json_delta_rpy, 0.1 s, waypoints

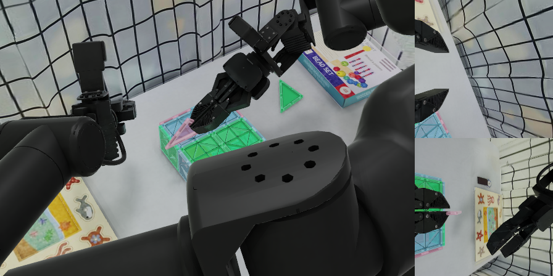R 443 35 131, 0 85 -53, 100 -1 -1, 6. L 544 169 161, 70 -33 -64, -42 -91 0, 64. Camera -108 381 872, 53 -36 -77, -56 -83 0

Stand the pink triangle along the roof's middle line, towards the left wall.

{"right": {"position": {"x": -0.7, "y": 0.1, "z": -4.7}, "rotation": {"roll": 0.3, "pitch": -0.5, "yaw": 0.0}, "grip": 0.00}, "left": {"position": {"x": 0.6, "y": 0.7, "z": -0.3}, "rotation": {"roll": 0.3, "pitch": 0.1, "yaw": -0.4}, "grip": 0.61}}
